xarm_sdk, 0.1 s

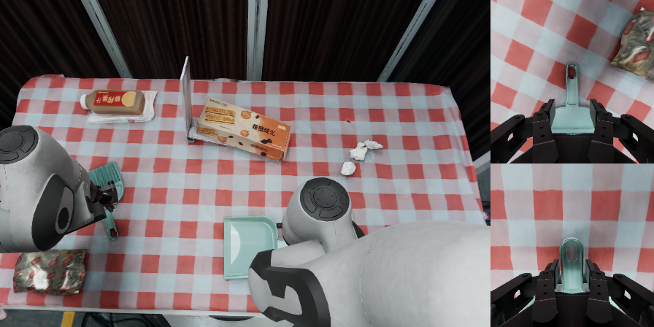R 343 -164 46, 0 0 -100, -100 -4 0, 33. L 390 272 78, -1 0 -100, -46 89 0, 44. Camera 176 -57 872, 40 1 -92, 4 -100 1
right.set_servo_cartesian([342.5, -164.4, 45.6, -179.9, 0.1, -87.8])
right.set_gripper_position(329)
left.set_servo_cartesian([389.6, 271.8, 78.0, 179.9, -0.4, -152.7])
left.set_gripper_position(441)

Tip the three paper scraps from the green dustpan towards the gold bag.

right.set_servo_cartesian([341.4, -165.2, 46.6, -180.0, -0.1, -87.8])
right.set_gripper_position(0)
left.set_servo_cartesian([389.9, 271.9, 78.1, 179.9, -0.4, -152.8])
left.set_gripper_position(443)
